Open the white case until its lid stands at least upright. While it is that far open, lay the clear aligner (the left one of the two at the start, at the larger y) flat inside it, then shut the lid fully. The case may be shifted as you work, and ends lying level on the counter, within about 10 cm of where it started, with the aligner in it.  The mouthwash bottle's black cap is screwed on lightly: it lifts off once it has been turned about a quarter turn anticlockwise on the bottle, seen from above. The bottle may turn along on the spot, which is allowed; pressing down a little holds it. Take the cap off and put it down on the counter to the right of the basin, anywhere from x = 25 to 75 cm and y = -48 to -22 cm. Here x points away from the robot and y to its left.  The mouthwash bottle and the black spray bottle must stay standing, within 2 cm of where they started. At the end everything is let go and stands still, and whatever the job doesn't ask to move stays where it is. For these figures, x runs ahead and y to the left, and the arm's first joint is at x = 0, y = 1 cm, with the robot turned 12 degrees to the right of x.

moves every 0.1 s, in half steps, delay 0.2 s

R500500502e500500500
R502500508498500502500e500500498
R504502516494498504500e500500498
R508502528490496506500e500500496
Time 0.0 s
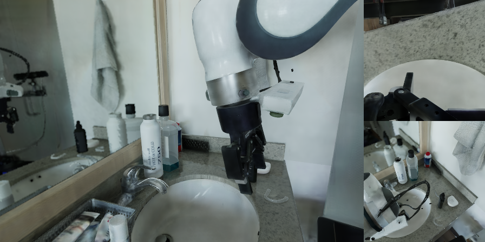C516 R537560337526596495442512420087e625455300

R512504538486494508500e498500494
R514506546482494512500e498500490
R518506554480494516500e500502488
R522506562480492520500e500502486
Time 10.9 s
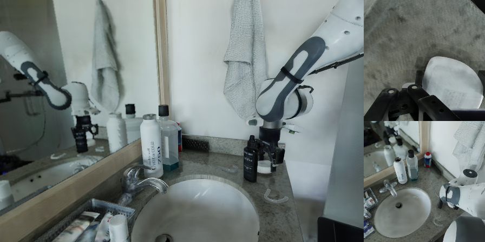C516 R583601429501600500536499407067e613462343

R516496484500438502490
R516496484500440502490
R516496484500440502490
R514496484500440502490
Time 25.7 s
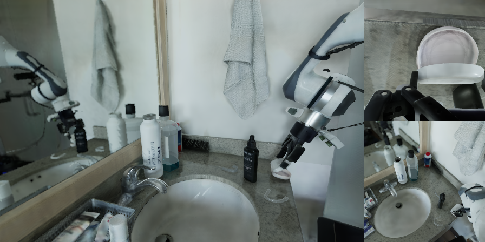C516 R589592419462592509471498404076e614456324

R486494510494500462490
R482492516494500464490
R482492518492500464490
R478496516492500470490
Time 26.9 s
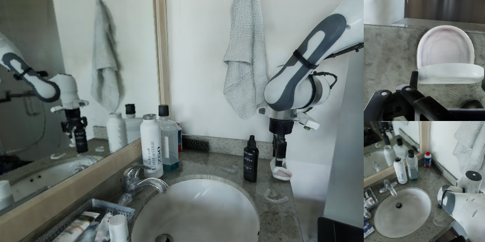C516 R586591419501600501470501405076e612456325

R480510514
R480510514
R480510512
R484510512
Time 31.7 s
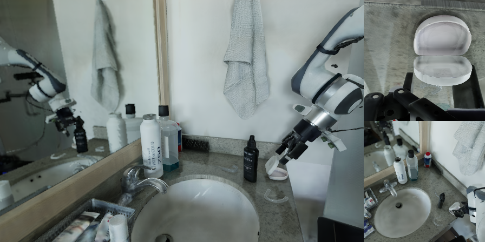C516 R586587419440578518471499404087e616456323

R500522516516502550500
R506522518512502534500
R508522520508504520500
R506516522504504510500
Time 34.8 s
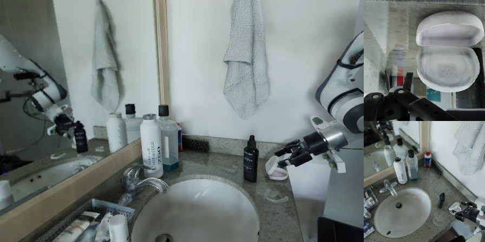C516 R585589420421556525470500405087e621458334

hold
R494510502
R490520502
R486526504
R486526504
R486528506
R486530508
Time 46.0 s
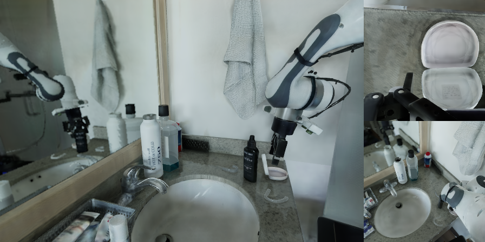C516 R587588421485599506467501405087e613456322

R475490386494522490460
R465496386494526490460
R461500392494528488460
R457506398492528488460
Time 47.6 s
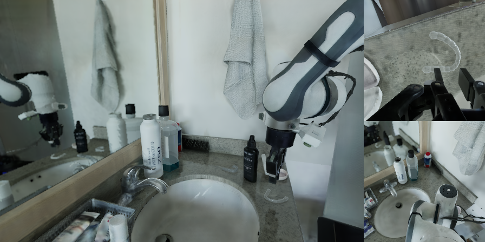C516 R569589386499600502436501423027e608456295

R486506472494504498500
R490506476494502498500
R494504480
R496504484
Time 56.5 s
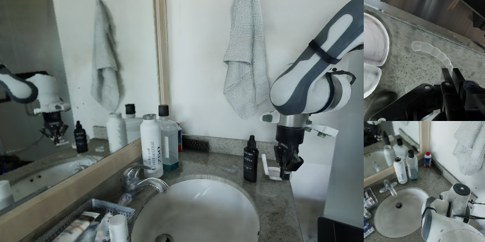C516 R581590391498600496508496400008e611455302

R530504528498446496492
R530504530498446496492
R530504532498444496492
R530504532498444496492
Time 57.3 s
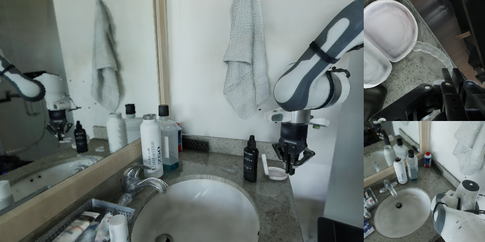C516 R589589399501600494559495419008e612454309

R526506536498444494492
R524506538498444494492
R524508538498444494492
R522508540498444494492
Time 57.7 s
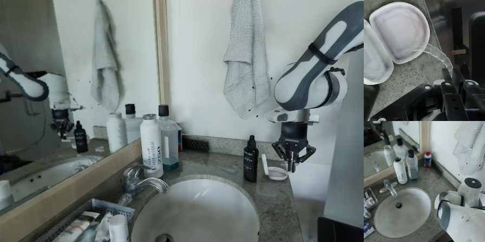C516 R592589403504600495579494439008e613455313

R520510542498444494492
R516510542498444494492
R514512544498446494492
R510510534500460494492
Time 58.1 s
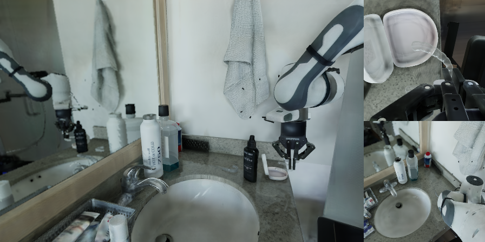C516 R595589408506600495593493463008e613455317

R508512532500472494492
R504512530500480496492
R504512530500482496492
R504512530502484496492
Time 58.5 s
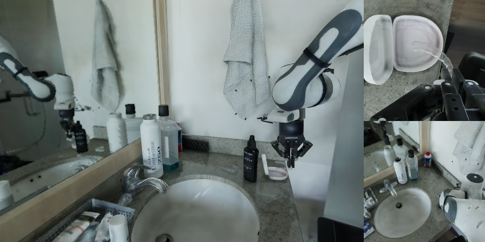C516 R595590411508600496597491479008e613455321

R504512530502484496492
R504512530502486496492
R502512528502488496492
R504510524502490496492
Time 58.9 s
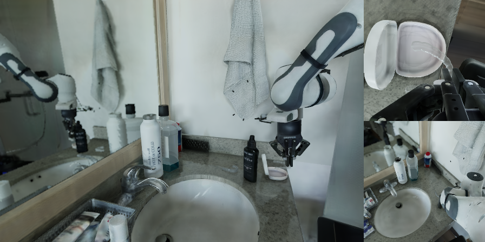C516 R595590414508600496598491485008e613456323

R504510518502494496492
R504510514502494496492
R504508510
R504508510
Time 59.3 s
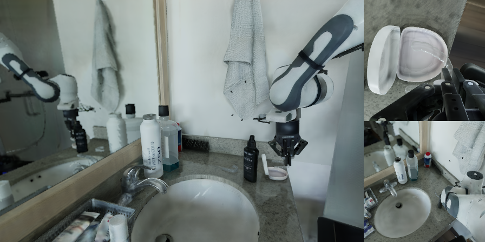C516 R595591416509600496599491487008e613456325

R504508510
R502508508
R502506508
R500504506
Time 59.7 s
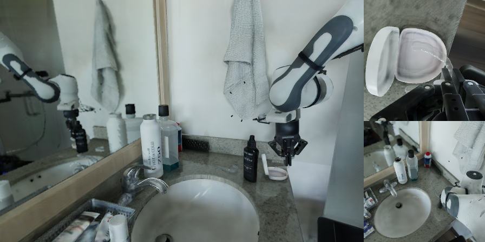C516 R596591416510599496599489489008e613456326

R500502504
hold
hold
hold
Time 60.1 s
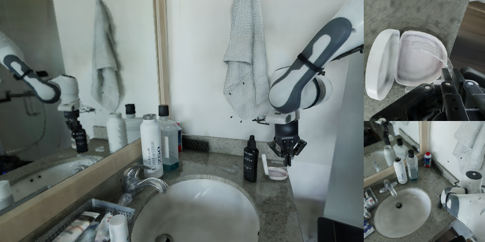C516 R596592417510599497599489490008e613456327

hold
hold
hold
hold
hold
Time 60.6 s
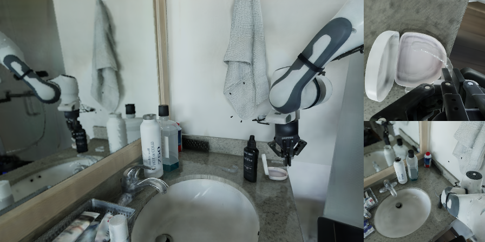C516 R596592417510599497599489489008e613456327

R492510500500502500492
R488518500
R484524502
R486528500
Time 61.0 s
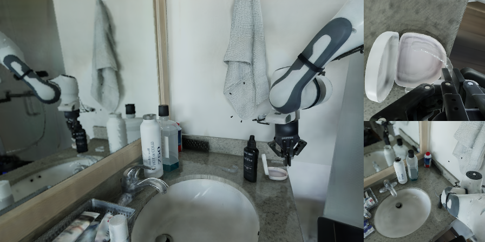C516 R596592417510599497599489488008e613457327

R488526500
R490524500
R492520500
R492518500
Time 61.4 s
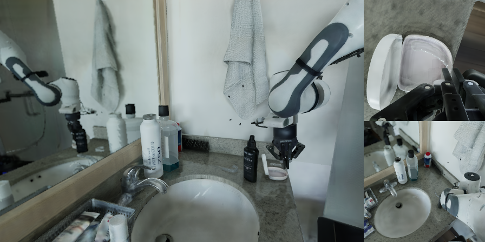C516 R595596418510599497599489488008e613457330

R492518500
R494514500
R494510500
R494506500
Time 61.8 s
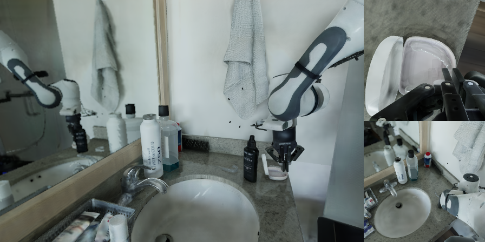C516 R594598418510599497599489488008e613458332

R494504500
R494502500
R496502500
R496502500
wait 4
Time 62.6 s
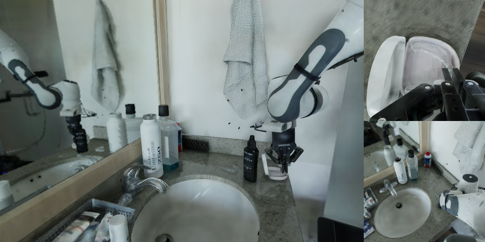C516 R594599417510599497599489488008e613458333

hold
R500498500500502500514
R500500500500502500508
R500500500500502500507
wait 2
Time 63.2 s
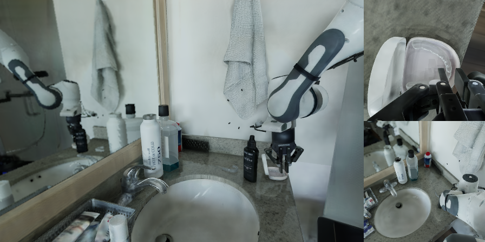C516 R594599418510599497599489488016e613458333

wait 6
R502484500502510504500
R506468498504522508500
R506462498506536512500
R510456496506546512500
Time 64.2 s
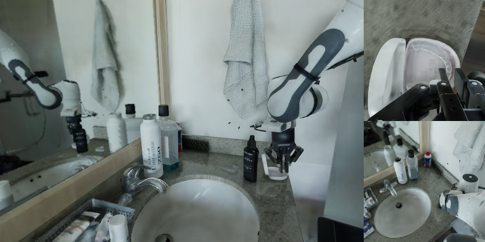C516 R593598418510600497598490484016e613458332

R512456492506552512500
R512460486506554512500
R510462482504554512500
R510464478502554510500
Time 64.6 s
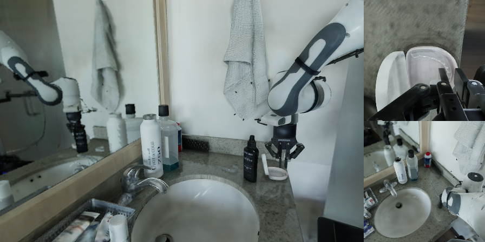C516 R593594420504600499592496461016e613457329

R508464478502554512500
R508464478502554512500
R506464478500554512540
R506462478500554512540
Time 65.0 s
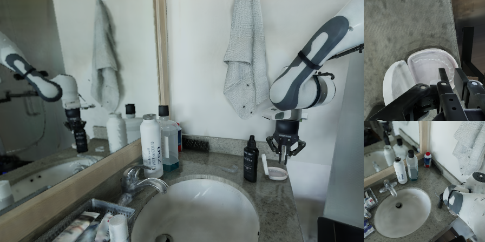C516 R593590420499600501578502438016e614456326

R504464478498554512540
R502464478498554512540
R500466480496554514540
R496466480496554514540
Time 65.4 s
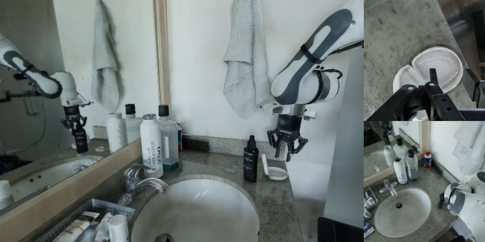C516 R593586421494600503559506419046e614456322

R494470482496554514532
R490472484496554514523
R486476484494554514514
R484480484494554514505
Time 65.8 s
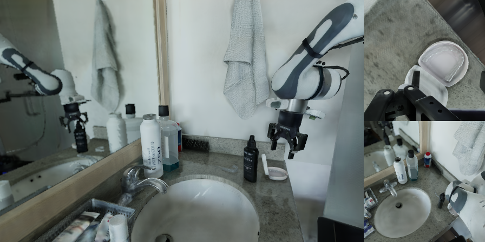C516 R591583421489599504535508407082e614455320

R482482484494554514500
R480484486494554514500
R480486488494550512500
R482488492494548512500
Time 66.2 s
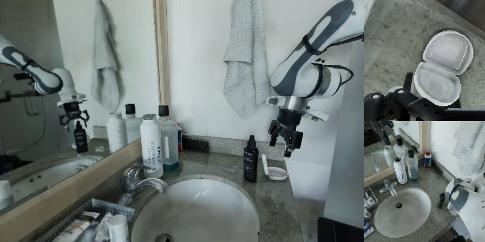C516 R588582421484599505508506400087e614455319

R486488492496540510500
R488488496496538508500
R488490498496540506500
R488490500496536504500
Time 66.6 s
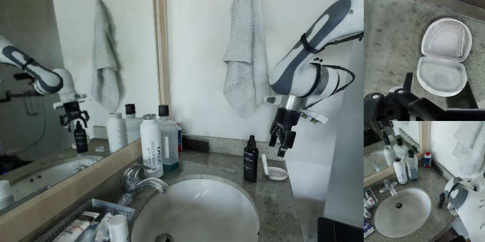C516 R585582421481598504487502401087e613455319

R492490500498524504500
R498490502500514504500
R502490502502508504500
R504492500502506504500
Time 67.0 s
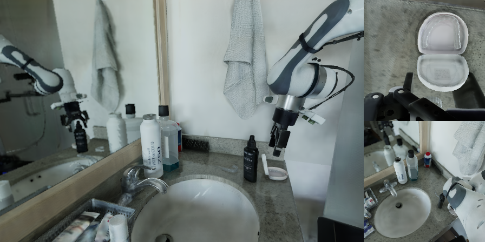C516 R583582421481598504474499404087e613455319

R502492500502504504500
R502492500
R502492500
R502492498
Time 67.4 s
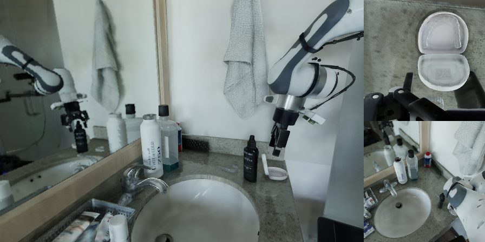C516 R583582421480598505472499404087e613455319

R502494496
R502496496
R502500494
R502502494
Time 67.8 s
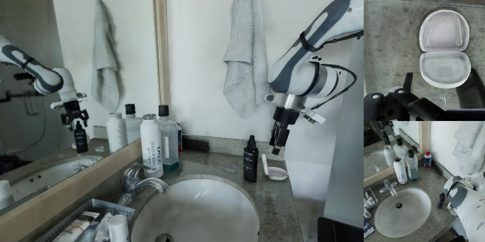C516 R583580422480598506470500404087e613455318

R502504494
R502502496
hold
hold
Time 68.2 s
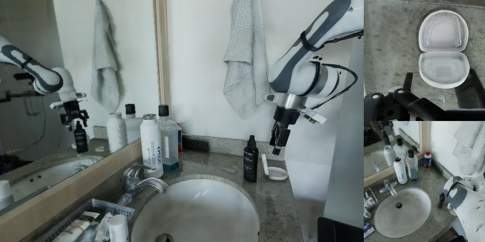C516 R583581421480598506471500404087e613455318

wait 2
R488524504500500498500
R480544506
R472558508498500496500
R474564510
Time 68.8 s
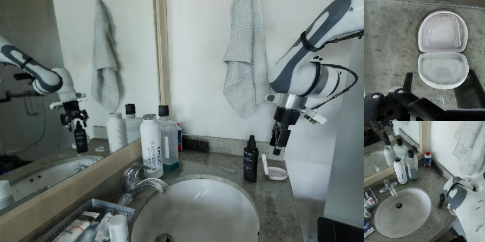C516 R583581421480598506472501404087e613455319

R476562512
R482554514
R484542514
R486534514
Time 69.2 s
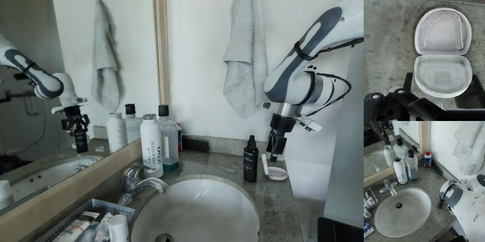C516 R580589421481598506473500404087e612456324

R486530512
R484530512
R484526512
R484528512
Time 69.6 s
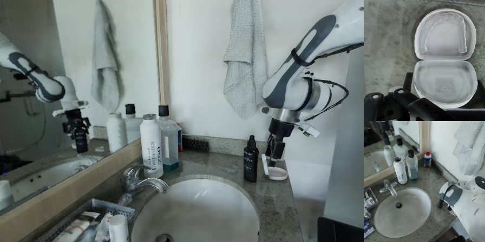C516 R580592421481598506473500404087e612457327

R484528512
R486524512
R486520512
R486516512
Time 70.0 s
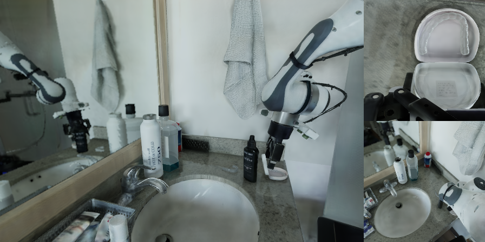C516 R579594421481598506473500404087e612457329

R486512512
R486512512
R486510512
R488510510
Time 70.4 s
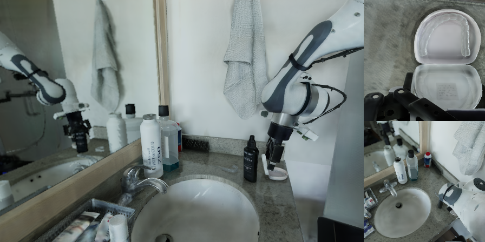C516 R579595421481598506473500404087e612457330

R494508508
R500506506
R504502504
R506500502
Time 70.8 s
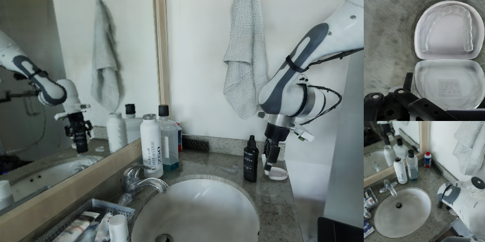C516 R577596422481598505472499404087e612458332

R504498500
R502498498
R500498496
R500498496
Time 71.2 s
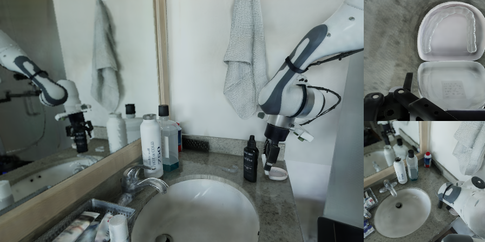C516 R578597423481598505471499404087e612458333

R502498498
R502498498
R502498498
R502498498
R502498498
R502498498
R502498498
R502498498
R502498498
R502498496
R502498496500500500476
R500498496500500500476
R500498496500500500479
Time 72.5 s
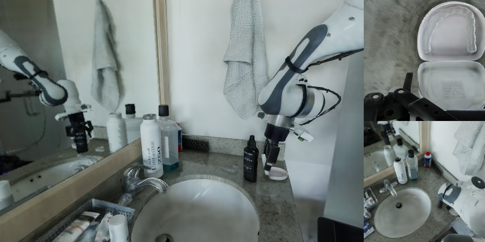C516 R578597423481598505472499404084e612458333

R502500496500500500483
R500500496500500500483
R500498498500500500483
hold
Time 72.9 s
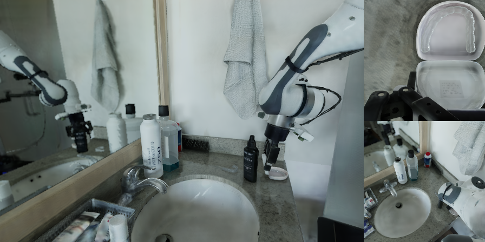C516 R578597423482598505472500404081e612458333

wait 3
R492490502504500512490
R484478504506500522490
R488472502510498532490
R496470502512498536490
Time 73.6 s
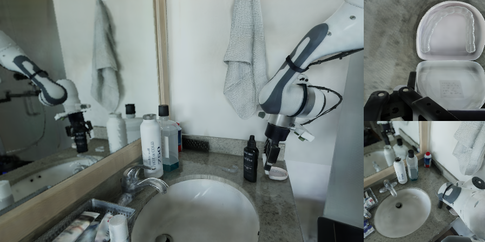C516 R577595423478597506471499404081e612458331

R506476500514498538490
R512484498514498540490
R512488498512498540490
R512492498512498540490
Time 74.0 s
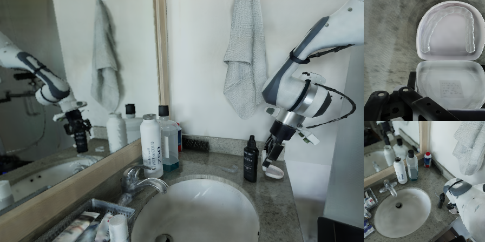C516 R576592423460591512471500404081e612457329

R510492500512498540490
R510492502514498540490
R510492504514498540490
R510494504514498542490
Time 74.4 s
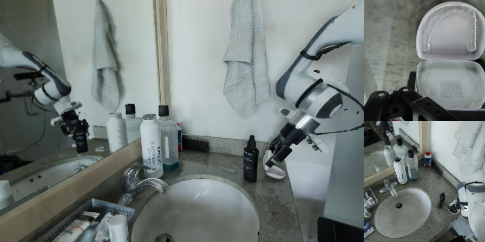C516 R577591422443581516471499404081e614457328

R510498506514500542490
R512504508514500542490
R514514510512502536490
R516520510510502532490
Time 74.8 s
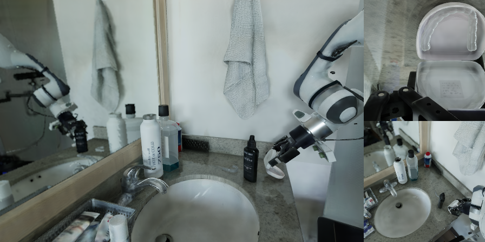C516 R578588420428566520472499404081e617457330

R514526512508502520490
R512530514506502512490
R508530516504502508490
R506524518504502506490
